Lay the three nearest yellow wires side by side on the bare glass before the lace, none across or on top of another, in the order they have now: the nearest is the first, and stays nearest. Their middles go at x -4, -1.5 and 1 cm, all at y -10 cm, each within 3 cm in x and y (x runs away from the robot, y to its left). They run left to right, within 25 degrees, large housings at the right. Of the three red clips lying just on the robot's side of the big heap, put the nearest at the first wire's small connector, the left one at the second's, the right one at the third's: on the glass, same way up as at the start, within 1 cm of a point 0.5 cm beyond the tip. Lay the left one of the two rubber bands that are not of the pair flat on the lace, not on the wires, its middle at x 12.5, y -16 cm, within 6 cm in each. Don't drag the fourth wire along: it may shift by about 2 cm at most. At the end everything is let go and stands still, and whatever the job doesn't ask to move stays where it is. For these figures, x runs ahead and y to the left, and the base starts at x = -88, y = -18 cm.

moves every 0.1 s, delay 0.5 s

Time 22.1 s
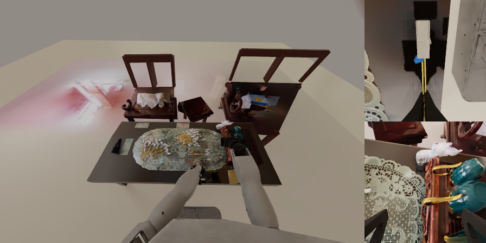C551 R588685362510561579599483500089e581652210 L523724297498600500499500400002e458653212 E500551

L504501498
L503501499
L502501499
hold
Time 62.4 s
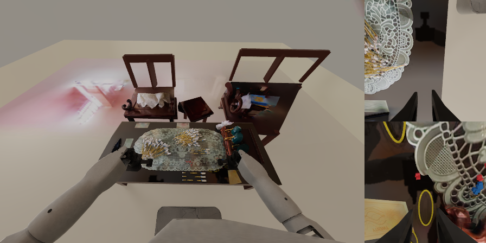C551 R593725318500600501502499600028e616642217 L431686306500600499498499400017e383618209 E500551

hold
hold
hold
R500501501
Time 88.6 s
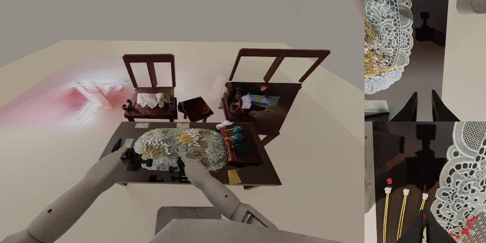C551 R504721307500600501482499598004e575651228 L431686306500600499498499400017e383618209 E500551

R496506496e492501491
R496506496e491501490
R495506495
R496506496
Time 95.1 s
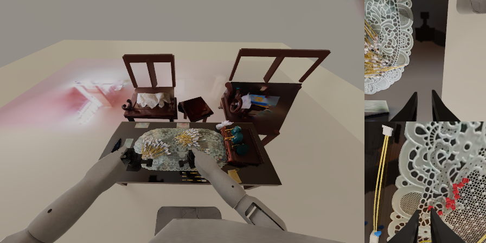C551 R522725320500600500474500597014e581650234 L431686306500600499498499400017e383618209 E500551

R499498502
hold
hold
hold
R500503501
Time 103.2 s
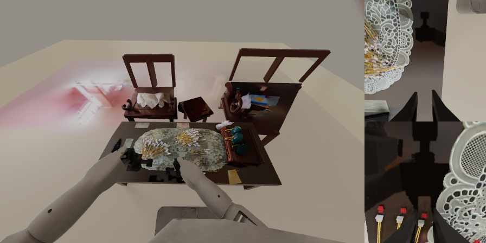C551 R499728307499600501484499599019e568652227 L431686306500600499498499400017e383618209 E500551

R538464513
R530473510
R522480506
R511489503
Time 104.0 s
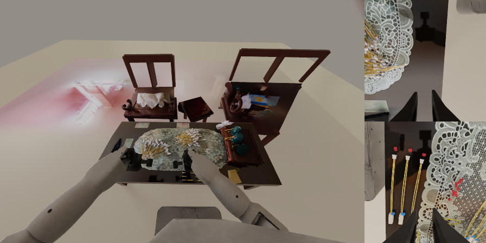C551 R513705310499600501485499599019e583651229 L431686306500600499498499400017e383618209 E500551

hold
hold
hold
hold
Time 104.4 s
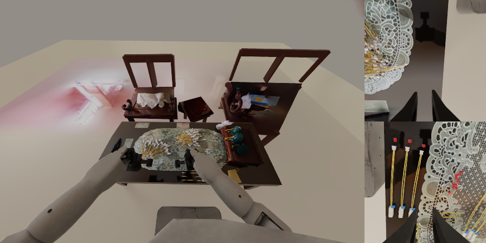C551 R516703311500600501485499599019e586650229 L431686306500600499498499400017e383618209 E500551

hold
hold
hold
hold
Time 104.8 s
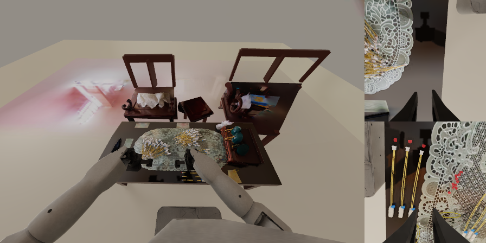C551 R516703311500600501485499599019e586650229 L431686305500600499498499400017e383618209 E500551

hold
hold
hold
hold
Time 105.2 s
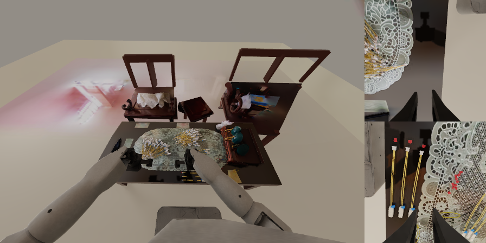C551 R516702311500600501485499599019e586650229 L431686305500600499498499400017e383618209 E500551

done
